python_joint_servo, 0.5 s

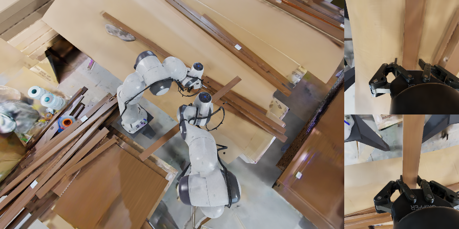R joints -5 -18 54 -149 23 134 39, 273 -16 501, -4 -1 -100, 15 99 -1, 49. L joints -34 23 13 -133 -13 155 68, 488 164 355, -1 1 -100, 98 19 -1, 76. Camera -43 -77 1602, 19 16 -97, 66 -75 0
right.servo_j([-0.089, -0.321, 0.951, -2.601, 0.407, 2.342, 0.675])
right.gripper.move(0.049)
left.servo_j([-0.587, 0.409, 0.235, -2.321, -0.223, 2.703, 1.186])
left.gripper.move(0.076)

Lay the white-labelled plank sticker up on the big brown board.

right.servo_j([0.144, -0.539, 0.920, -2.743, 0.587, 2.310, 0.689])
right.gripper.move(0.009)
left.servo_j([-0.582, 0.416, 0.232, -2.322, -0.227, 2.730, 1.193])
left.gripper.move(0.072)
